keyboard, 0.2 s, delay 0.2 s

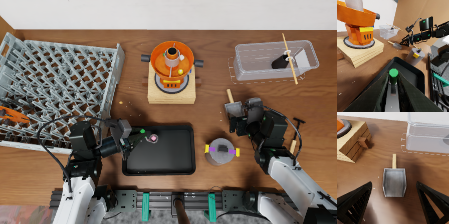R 273 720 247, -15 62 77, 98 0 19, 89. L -87 642 152, 86 27 43, 49 -26 -83, 14. Camera 789, 0 94 33, 100 0 0

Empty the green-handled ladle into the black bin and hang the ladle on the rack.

L> r1 x14
